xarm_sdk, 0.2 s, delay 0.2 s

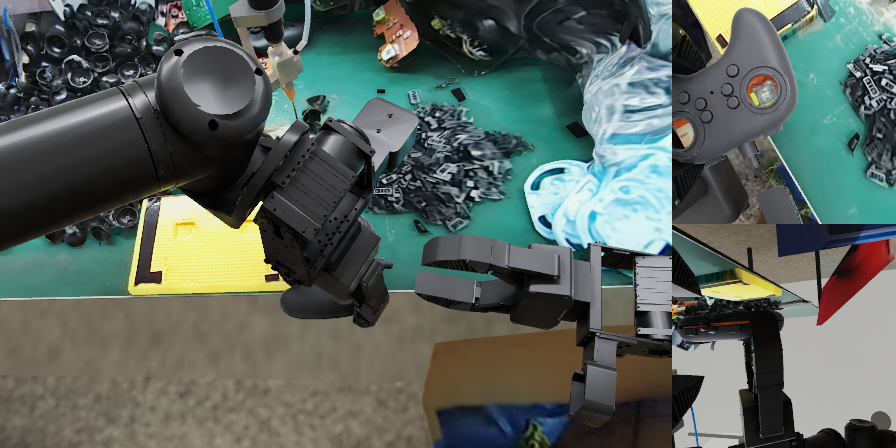R 446 -56 73, 15 99 3, 6 -4 100, 64. L 421 37 55, -1 0 -100, -51 -86 1, 66. Camera 180 1 710, 44 5 -90, 2 -100 -4
right.set_servo_cartesian([446.2, -55.9, 73.1, 88.1, -3.9, 171.4])
right.set_gripper_position(572)
left.set_servo_cartesian([421.3, 36.7, 55.3, 179.7, 0.3, -30.9])
left.set_gripper_position(594)

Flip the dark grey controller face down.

right.set_servo_cartesian([446.9, -44.3, 66.6, 90.0, -0.4, 174.8])
right.set_gripper_position(563)
left.set_servo_cartesian([421.7, 37.2, 58.4, 179.8, 0.0, -33.5])
left.set_gripper_position(496)
